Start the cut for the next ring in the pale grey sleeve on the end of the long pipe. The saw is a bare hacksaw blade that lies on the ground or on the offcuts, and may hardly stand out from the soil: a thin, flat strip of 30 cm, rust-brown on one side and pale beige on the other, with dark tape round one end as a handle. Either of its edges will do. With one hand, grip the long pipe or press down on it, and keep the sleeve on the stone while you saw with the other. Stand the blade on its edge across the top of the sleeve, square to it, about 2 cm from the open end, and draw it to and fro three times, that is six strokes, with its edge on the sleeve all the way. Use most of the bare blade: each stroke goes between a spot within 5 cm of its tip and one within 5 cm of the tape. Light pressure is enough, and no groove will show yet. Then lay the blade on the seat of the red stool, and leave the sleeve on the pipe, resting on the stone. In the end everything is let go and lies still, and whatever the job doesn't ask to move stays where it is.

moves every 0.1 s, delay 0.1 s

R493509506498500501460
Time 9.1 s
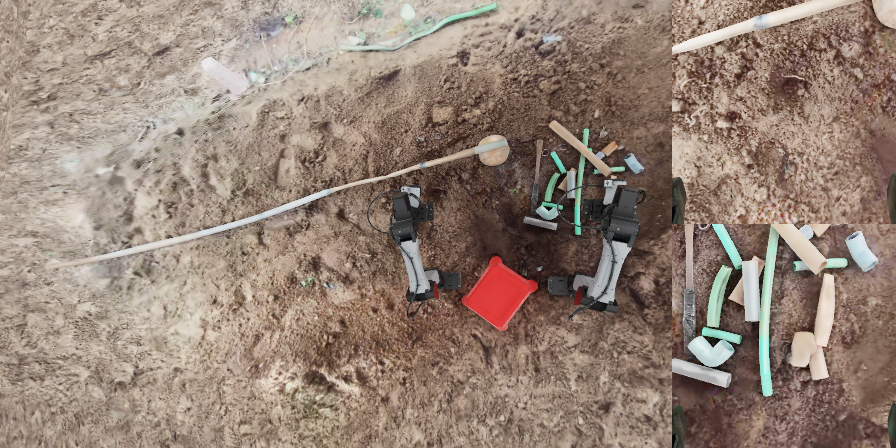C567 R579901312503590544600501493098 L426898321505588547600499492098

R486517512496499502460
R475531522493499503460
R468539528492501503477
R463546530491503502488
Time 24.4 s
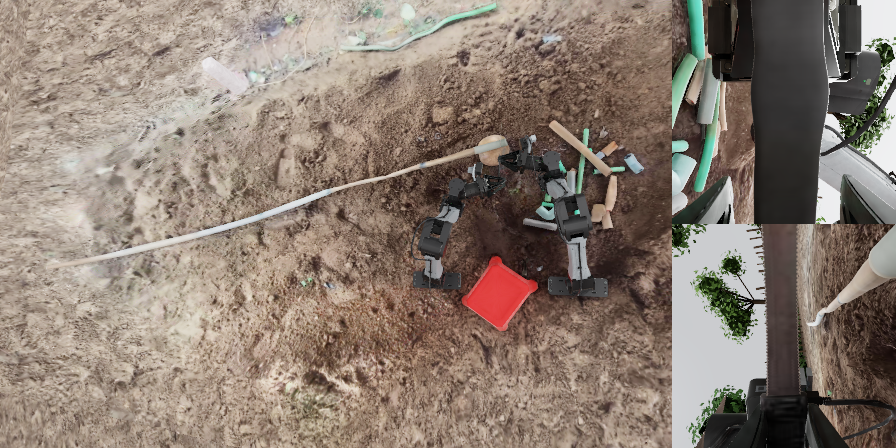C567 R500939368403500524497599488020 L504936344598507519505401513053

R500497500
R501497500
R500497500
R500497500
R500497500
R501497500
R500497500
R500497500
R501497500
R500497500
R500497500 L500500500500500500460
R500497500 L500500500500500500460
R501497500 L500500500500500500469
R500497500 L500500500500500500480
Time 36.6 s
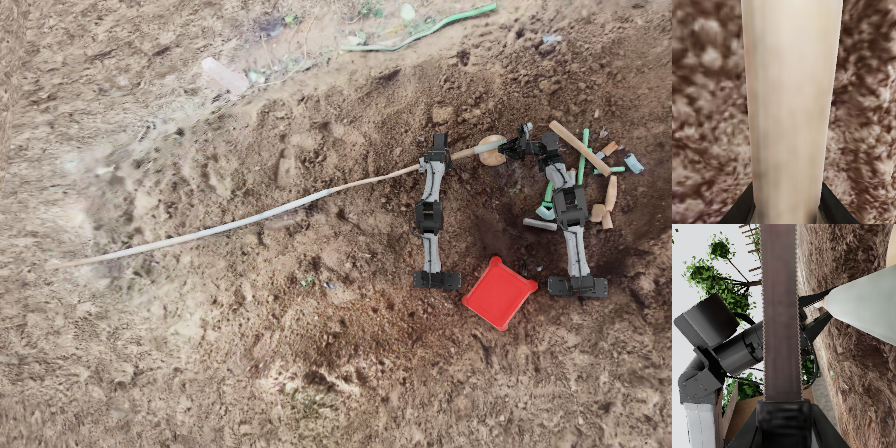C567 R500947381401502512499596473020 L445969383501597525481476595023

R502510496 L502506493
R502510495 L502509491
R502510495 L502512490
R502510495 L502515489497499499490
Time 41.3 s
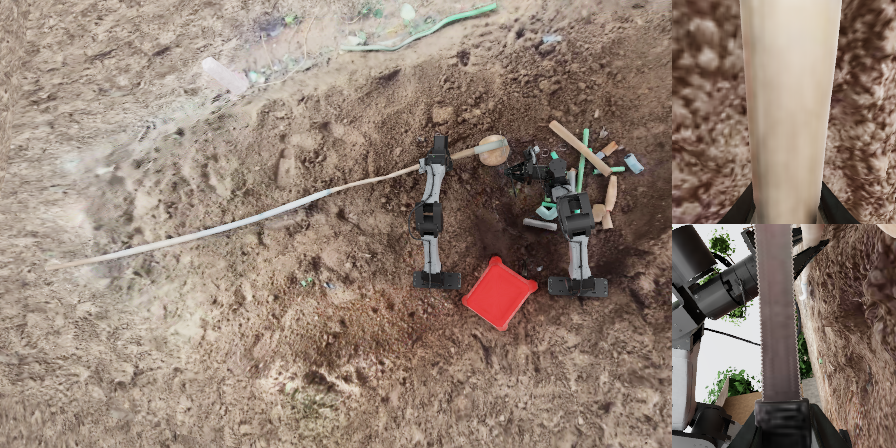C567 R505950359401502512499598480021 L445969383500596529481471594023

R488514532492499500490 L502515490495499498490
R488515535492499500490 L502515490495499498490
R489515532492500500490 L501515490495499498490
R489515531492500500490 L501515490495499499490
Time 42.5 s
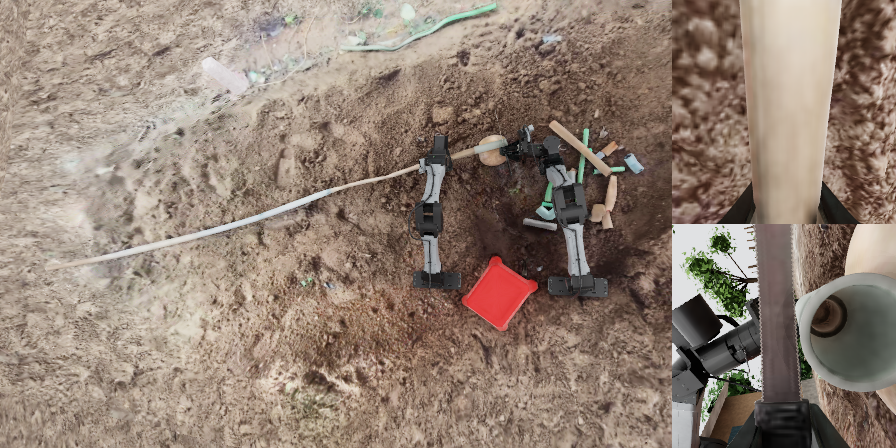C567 R502954379401501512499598480021 L446969383500596530481471594023

R505486457492499500490 L501515490494499499490
R503487462493498500490 L501515490495499499490
R503486462493498500490 L501515491495499498490
R503485458494498500490 L502515490495499498490
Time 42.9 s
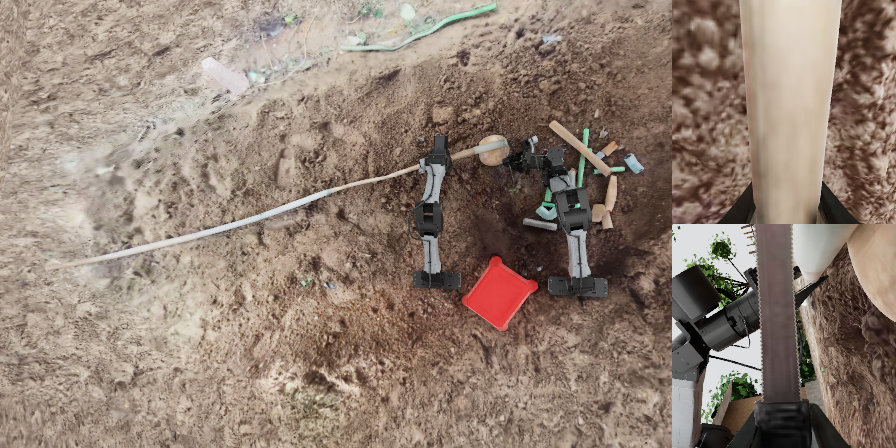C567 R504951368401502514499597477021 L446969382500596529481471594023

R502486462494497500490 L501515490495499498490
R502488462495497500490 L501515490495499498490
R502490461495497501490 L501515490495499498490
R499491464495497501490 L501515490495499499490
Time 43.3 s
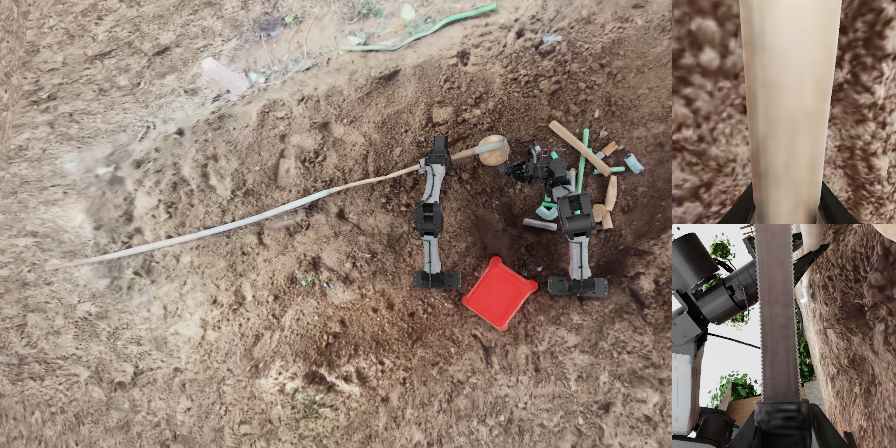C567 R506949356401502514499598478021 L446969382500596529481471594023

R495493472493497500490 L501515490495499499490
R492495487492497500490 L501515490495499499490
R489499497493497500490 L501515490495499498490
R487505512493497501490 L501515490495499498490
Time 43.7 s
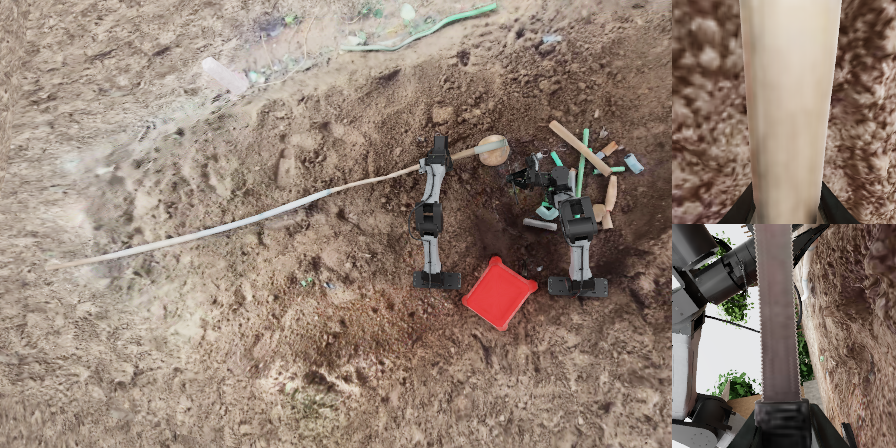C567 R506948350401502514499598479021 L446969382500596529481471594023

R486511524493497501490 L501515491495499498490
R486515535493498500490 L501515491495499499490
R487515538493498500490 L500515491495499499490
R488513532493499500490 L500515491495499499490
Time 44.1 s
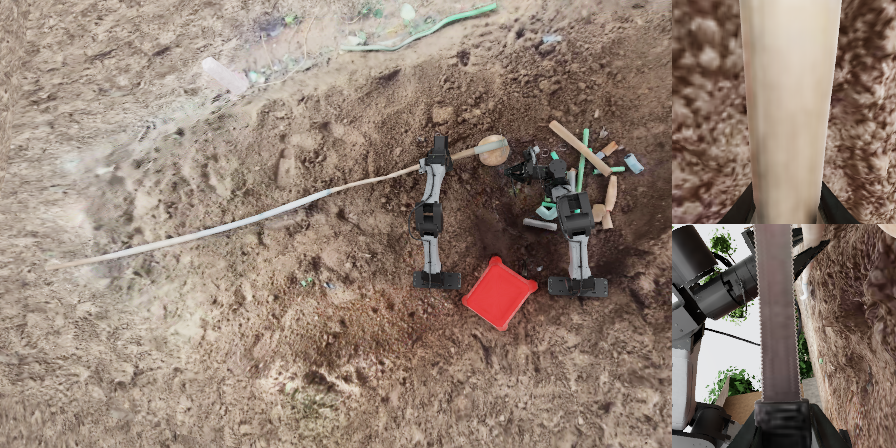C567 R505950359401501512499598479021 L446969382500596529481471594023

R488515532493499500490 L500515491495499499490
R488515535492499500490 L500515491495499499490
R489515532492500500490 L500515491495499499490
R489515531492500500490 L500514491495499499490
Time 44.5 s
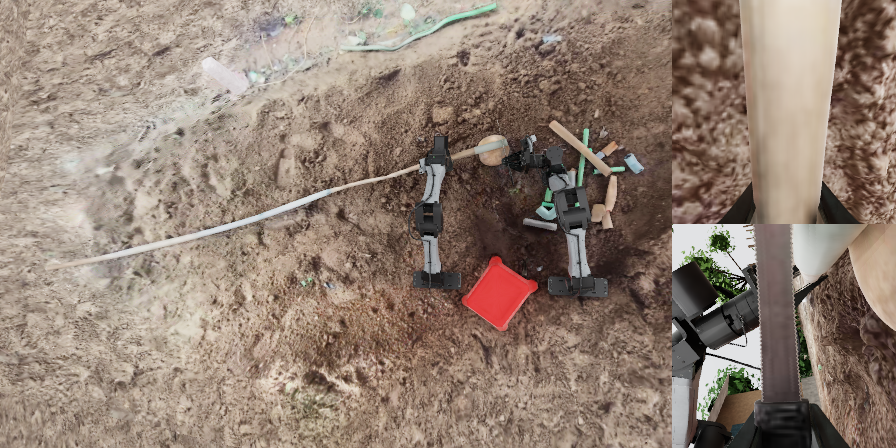C567 R503953371401501511499598480021 L446969382500596530481471594023

R489516534491500500490 L500515491495499499490
R493515530491501500490 L500515491495499499490
R496514522492501500490 L500515491495499499490
R501508508492501500490 L500515491495499499490
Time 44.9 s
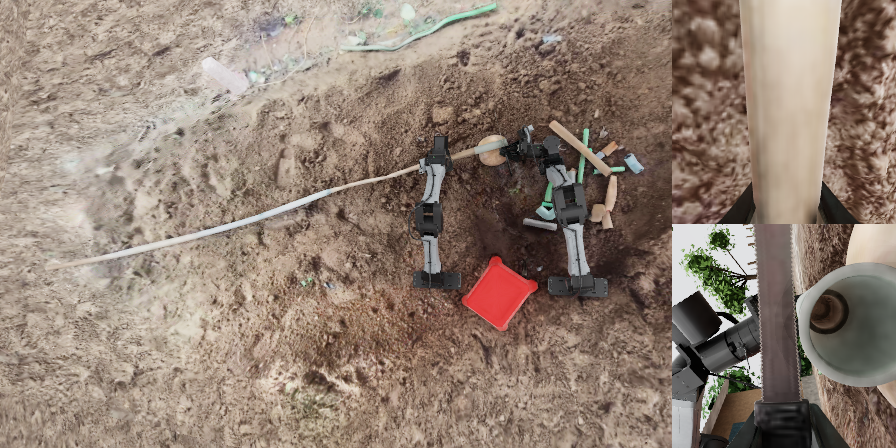C567 R501954381400501510499598480021 L446969382500596530481471594023

R504503499492501499490 L500514491495499499490
R504498483492501499490 L500514491495499499490
R505491471492501500490 L500515491495499499490
R506489461493500500490 L500515491495499499490
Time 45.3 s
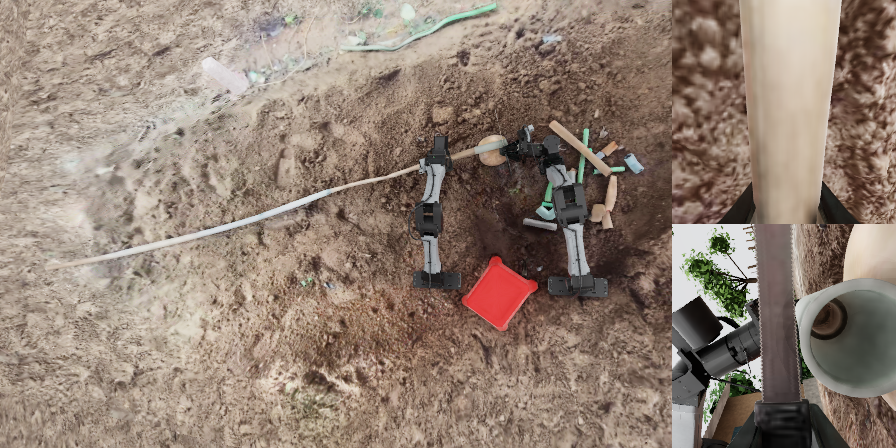C567 R502954378401502512499598479021 L446969382500596529481471594022

R505487457493499500490 L500515491495499499490
R503486462493498500490 L500515491495499499490
R502486462494498500490 L500514492495499499490
R503485458494498500490 L500515492495499499490
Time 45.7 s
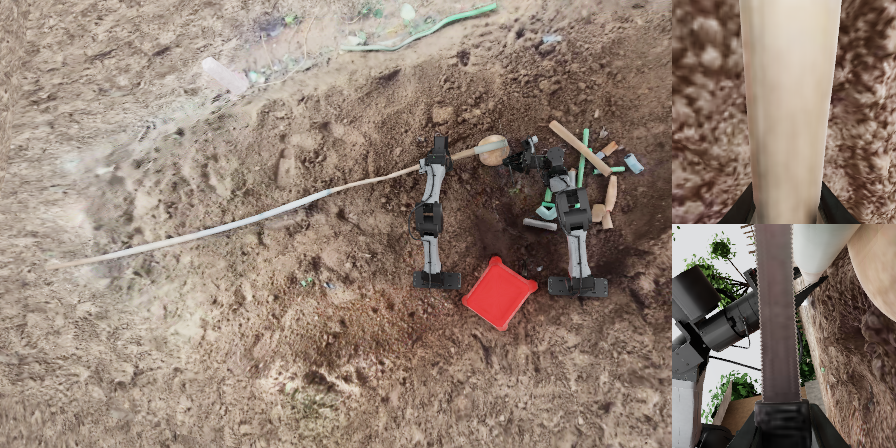C567 R504951367401502513499597477021 L446969382500596529481471594022

R502486462494497500490 L500514492495499499490
R501488462495497500490 L500514492495499499490
R501490461495497501490 L500514492495499499490
R499491465495497501490 L500514492495499499490
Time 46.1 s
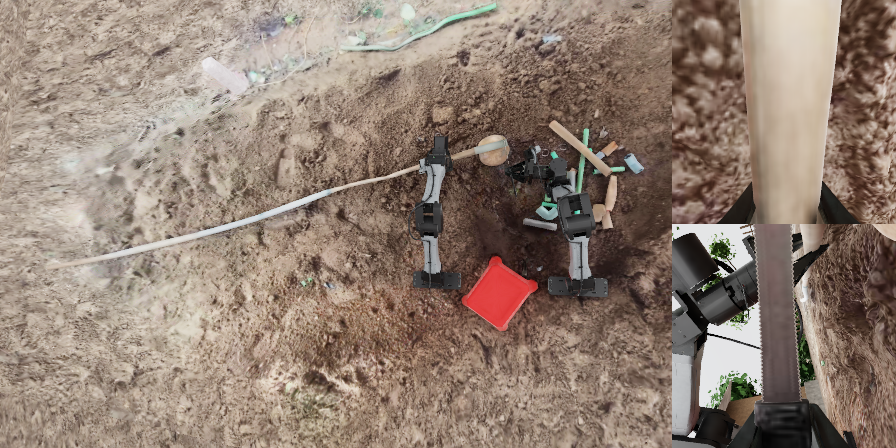C567 R506949356401502514499597478021 L446969382500596529481471594022

R495493472493497501490 L500514492495499499490
R492495486493497500490 L500514492495499499490
R489498496492497500490 L500514493495499499490
R487504510493497500490 L500514493495499499490
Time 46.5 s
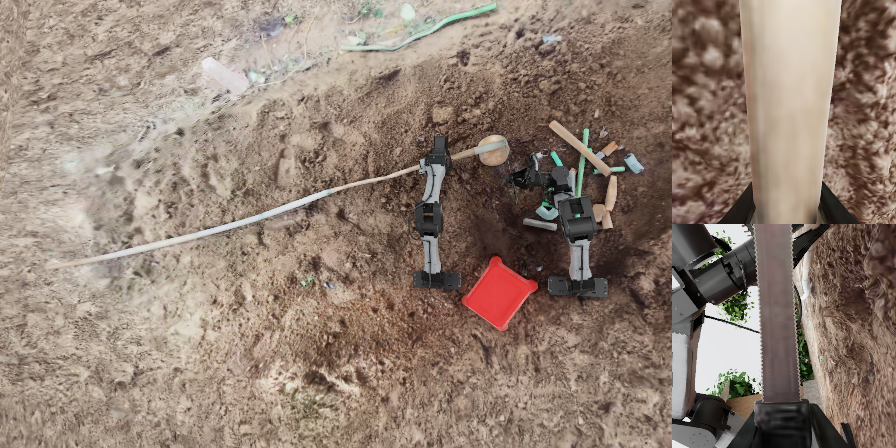C567 R506948350401502514499598479021 L446969382500596529481471594022

R486508523493497501490 L500514493496499499490
R485514533493498501490 L500514494496499499490
R487515538493498500490 L500514492495499499490
R488512530492499500490 L500514492495499499490
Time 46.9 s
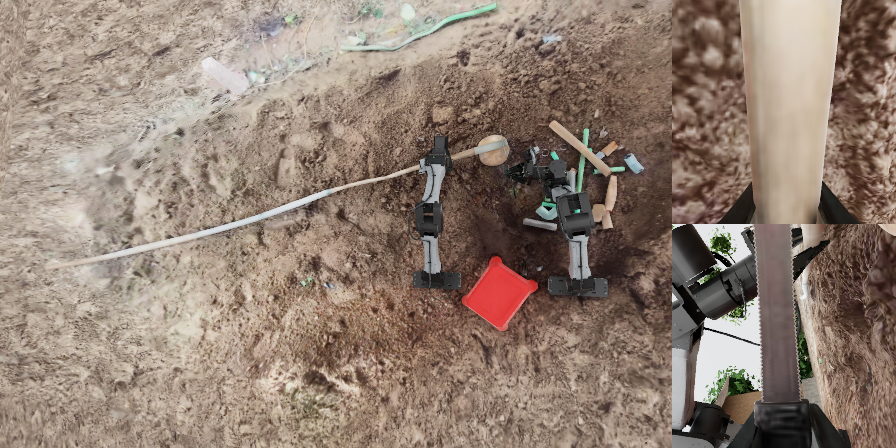C567 R505950359401501512499598480021 L446969382500596529481471594022

R488512531493499500490 L500514492495499499490
R489514532492499500490 L500514492495499499490
R489514531492500500490 L500514492495499499490
R490513526492500500490 L500514494496499499490
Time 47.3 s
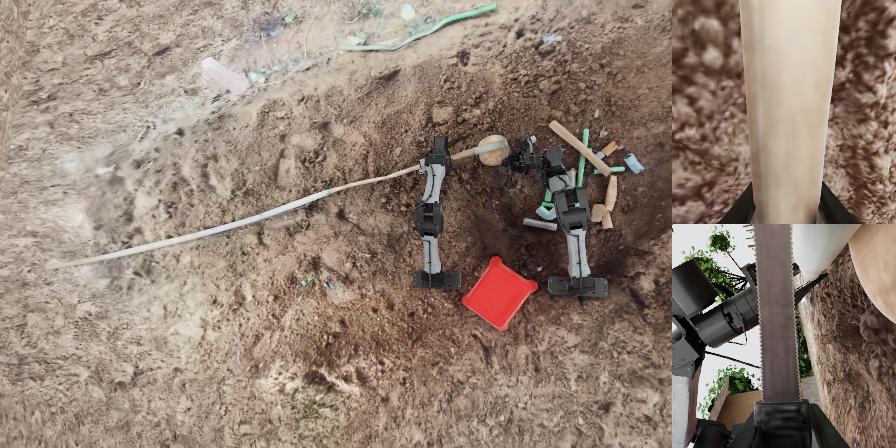C567 R503953371401501511499598480021 L446969382500596529481471594022

R491513522492500500490 L500514494496499499490
R492513520492501500490 L500514493496499499490
R493513516492501500490 L500514493496499499490
R493513512491501500490 L500514492495499499490
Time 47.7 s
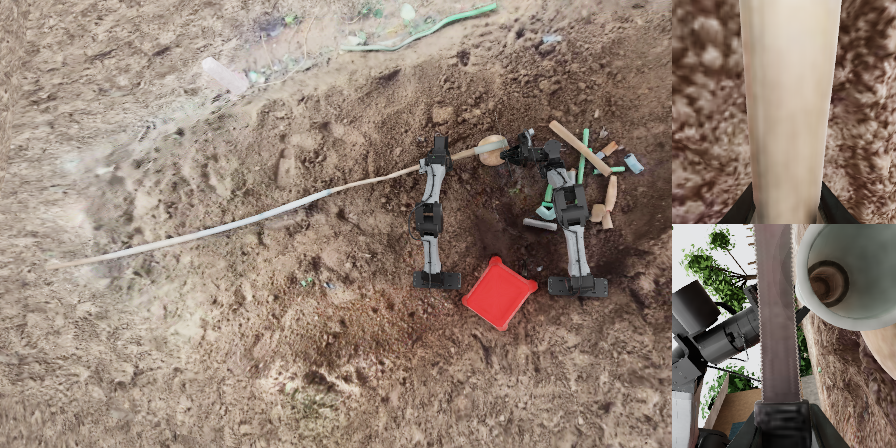C567 R502954376401501510499598480021 L446969382500596529481471594022

R495512511491501499490 L500514492495499499490
R497512511491502499490 L500514493495499499490
R498511511493502500490 L500514494496499499490
R499513510494502500490 L500513494496499499490
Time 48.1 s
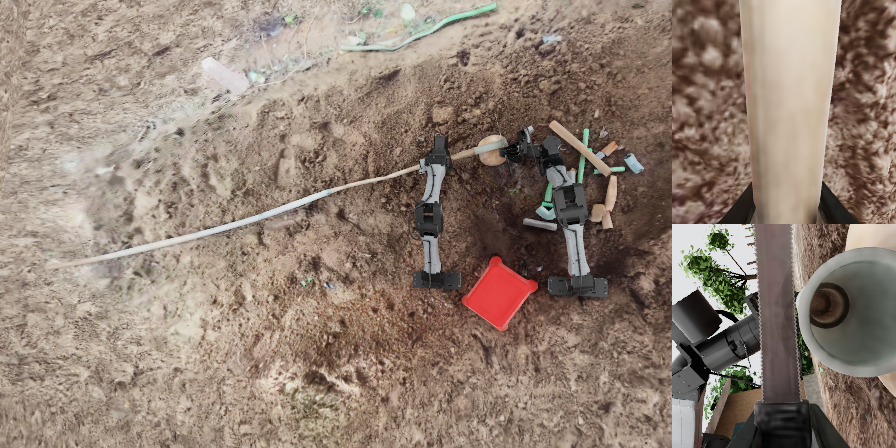C567 R502954379400501510499598478021 L446969382500596529481471594022

R498510508493502500490 L500514493496499499490
R497508506492502500490 L500514493496499499490
R497507505492502499490 L500514493495499499490
R497508505493502499490 L500514492495499499490
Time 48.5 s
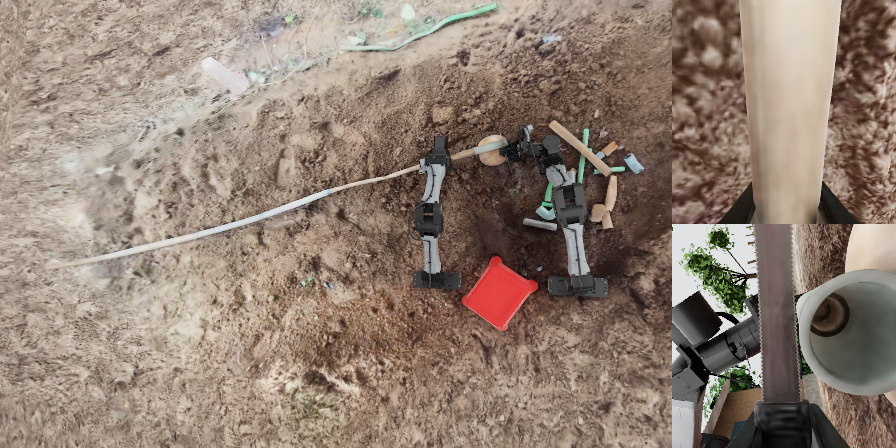C567 R501954380400501509499598478021 L446969382500596529481471594022

R497507505494502500490 L500514493496499499490
R497507504494502500490 L500514494496499499490
R498508504493502500490 L500514493495499499490
R498508504493502500490 L500514492495499499490
R497508504493502500490 L500513494496499499490
R497508504493502500490 L500513494496499499490
R497494503493502500490 L500512495496499499540
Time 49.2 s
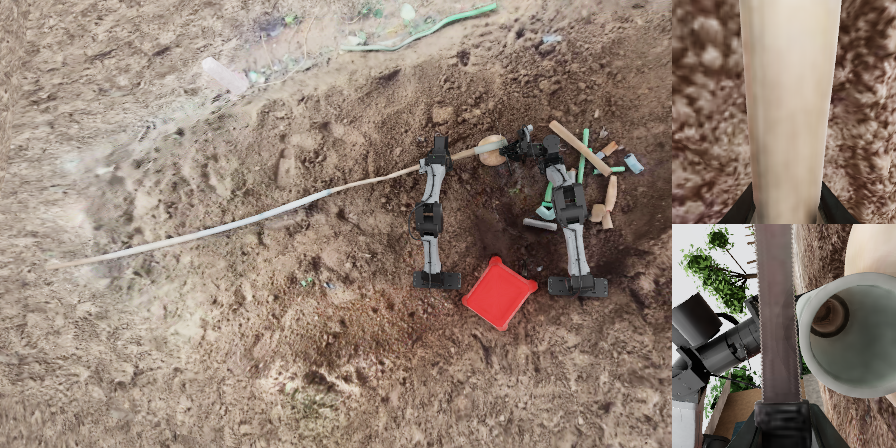C567 R501954380400501509499598478021 L446969382500596529481471594022

R497479501494502500490 L501509495496499499540
R494455495493502499490 L501506497497499499540
R491432490493502499490 L501492502500500499516
R478425475494504495490 L502484506503500499509
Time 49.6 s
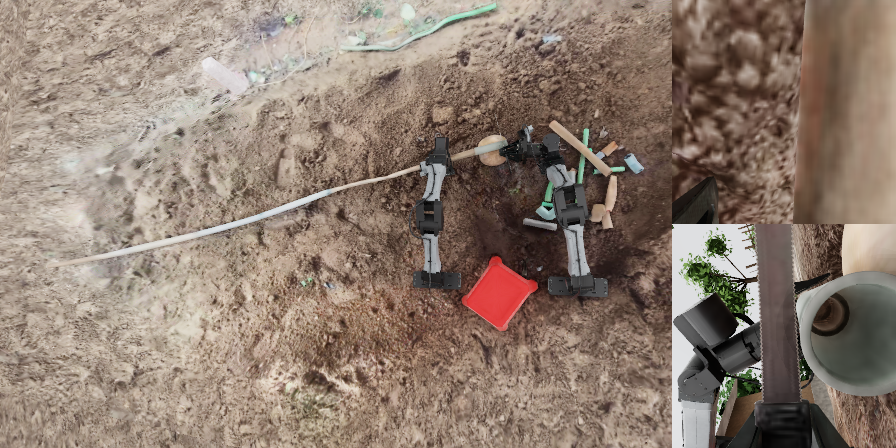C567 R502952379401504510500595469020 L445974379499597523480478595071

R463423461495505491490 L502482509504500499500
R453430444499505485490 L502472510504500499500
R451440436503504481490 L502462511505501499500
R461452433506505478490 L502447514506501498500
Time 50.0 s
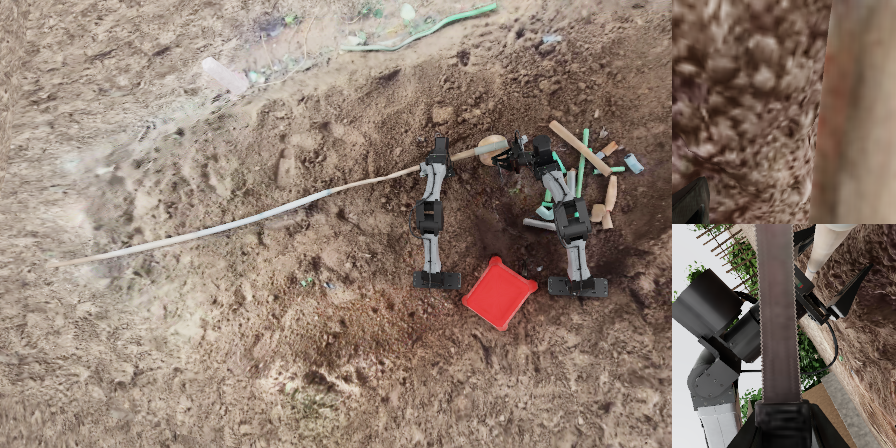C567 R490935361403522509513584447020 L445973378499598519479481596076

R470461435508505475490 L502436514507501498500
R479467433509504473490 L493430511509501498500
R483471430510503472490 L483430506510501498500
R489475428511501472490 L471432497509501499500
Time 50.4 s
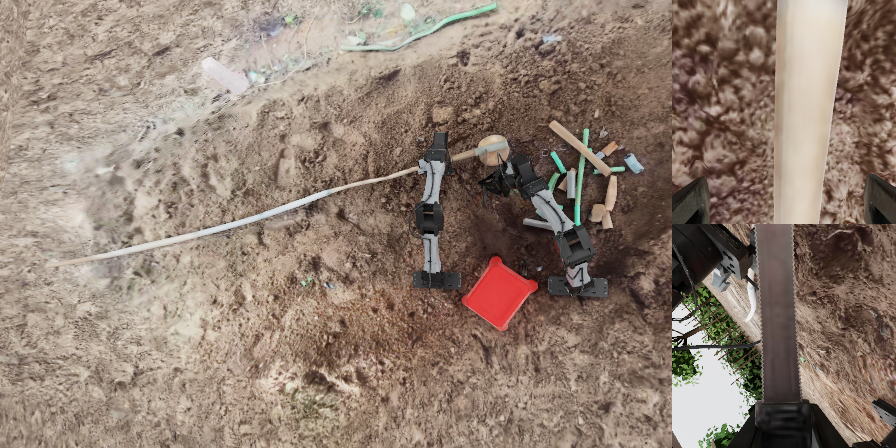C567 R481929339411546507534575444020 L445964377499599517479484596076

R494477428510500472490 L459427496512501499500
R500480429510498472490 L457427496513502499500
R503482430511497473490 L460434491511503499500
R505478432513495476490 L469447489508504500500
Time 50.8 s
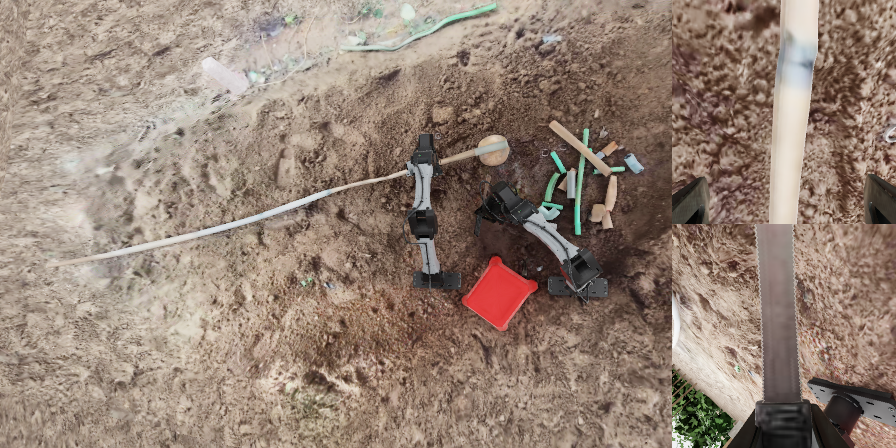C567 R478928306435576499565554447020 L431950374499598519476481595076

R506471434515494478490 L475456490507505500500
R509467435516493480490 L482461492507505500500
R512468435517493482490 L486462494508504500500
R515471435518491483490 L491465497508504500500
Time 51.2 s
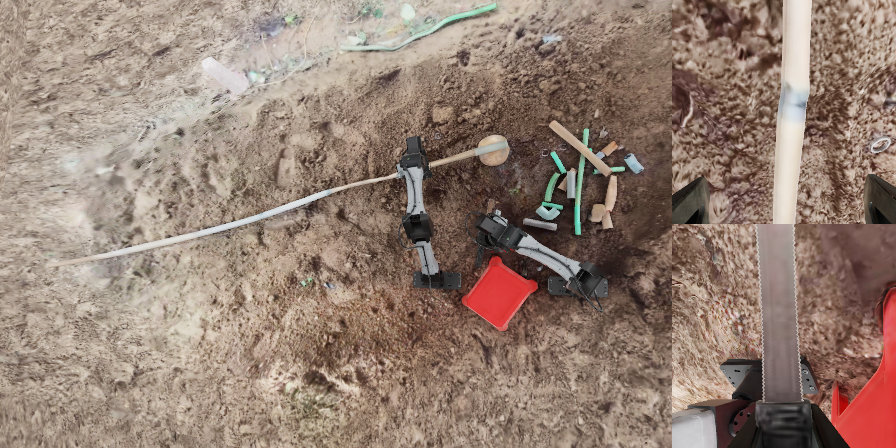C567 R480927282459591495585537461020 L425946371500598519477482596076

R517473436518491484490 L495468498508503500500
R518475437520489486490 L497470499507503500500
R518478437521488487490 L497471498507502500500
R518482442521487489490 L497470499507502500500
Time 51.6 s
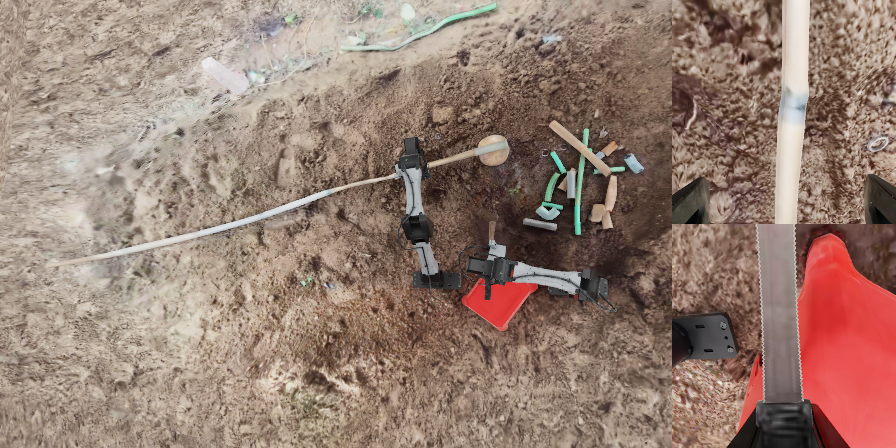C567 R487924255484599501598516485020 L424945371501598519478481596076

R515488447521488491490 L497470499507502500500
R512497460519491494490 L496470500507502500500
R510502469517493498490 L496470500508502500500
R505504485512497501490 L496469501508502500500
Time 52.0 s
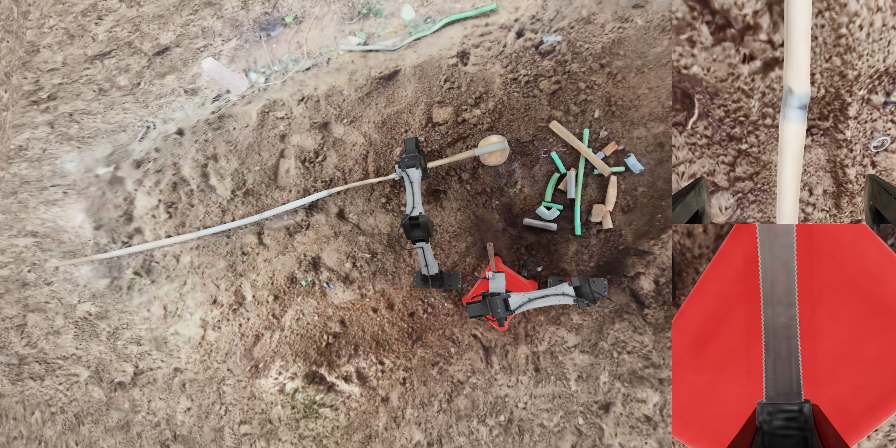C567 R492925234498599516600501507020 L425945370501598519478482596076

R505507495509500502490 L496470500507502501500
R504505503507502502490 L496470500507502501500
R502500503506501502490 L496469501508502501500
R501495503505501503490 L496469501508502501500
